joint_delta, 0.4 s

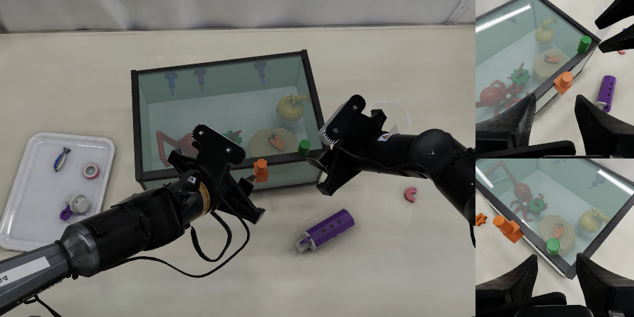R joints 13 80 -46 46 33 -71, 309 -134 190, 42 51 -75, 78 -63 0, 45. L joints -52 83 -49 30 19 -40, 263 11 203, 54 -43 -73, -62 -78 0, 47. Camera 3 4 852, 40 1 -92, -2 -100 -1

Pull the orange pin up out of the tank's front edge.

R501501499502502498499 L480544456513520475499
